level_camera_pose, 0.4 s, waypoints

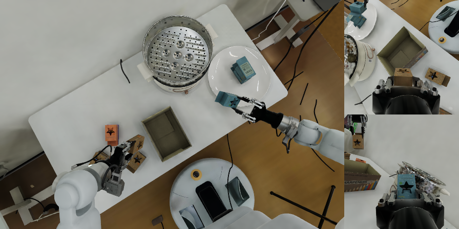R 257 876 166, -89 13 44, 34 -47 82, 46. L -157 827 -21, 32 88 36, -22 44 -87, 49. Camera 1059, -1 99 13, 100 1 0
R564719292411513544534453582046 L461707245532588536478544413049

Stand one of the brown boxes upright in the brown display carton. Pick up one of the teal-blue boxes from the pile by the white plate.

R543713285408506539530448580043 L475706265494594533423517438044
